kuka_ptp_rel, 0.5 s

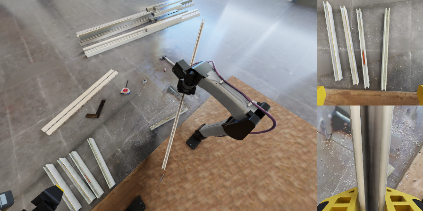R joints -5 82 86 -81 18 53, 270 -386 242, 17 -33 -93, -87 -50 2, 18. L joints 13 76 98 -84 6 11, 272 356 325, 48 1 -88, 2 -100 0, 93. Camera 128 -32 729, 32 -30 -90, -68 -74 0

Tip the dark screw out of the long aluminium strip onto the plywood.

R: PTP_REL {A1 2.61, A2 7.83, A3 11.17, A4 -7.51, A5 -1.85, A6 7.67}
R: GRIP(0.0)
